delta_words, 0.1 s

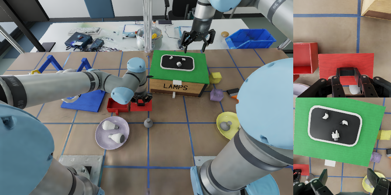R 232 427 562, 1 100 -8, 100 -1 5, 88. L -50 666 398, 0 100 0, 100 0 -1, 34. Camera 750, -2 83 55, 100 2 0

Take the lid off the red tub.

R right 0 L down 11 tipaway 0 close 34
